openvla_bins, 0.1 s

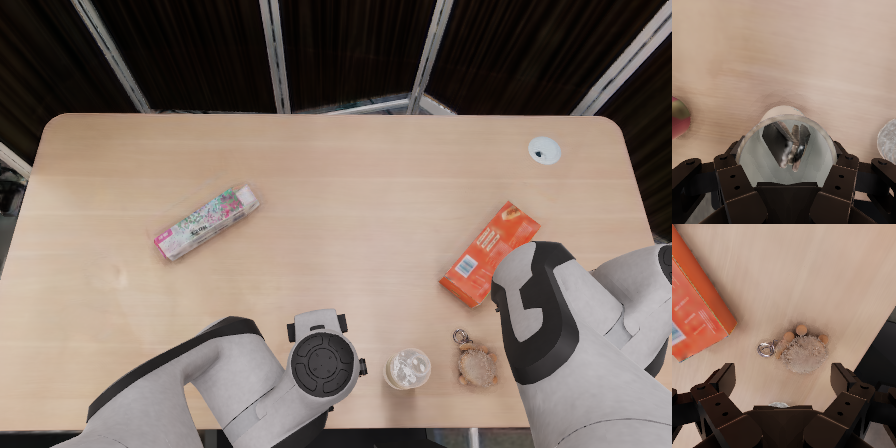R 305 188 743, -18 42 89, 35 87 -34, 85. L -19 273 777, -1 37 93, 98 -16 8, 61. Camera 890, 2 -37 -93

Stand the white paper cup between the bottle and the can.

128 128 128 128 128 128 254 128 129 130 128 128 128 185
